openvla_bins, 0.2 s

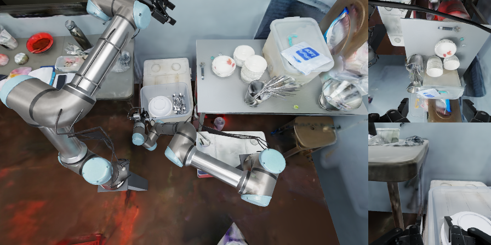R -334 -96 1433, -11 -69 72, 99 -12 3, 40. L -41 -452 784, 77 21 61, -6 -92 39, 87. Camera 1076, -1 -38 -92

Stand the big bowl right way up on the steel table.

128 128 128 129 128 128 116 128 128 128 128 128 128 255
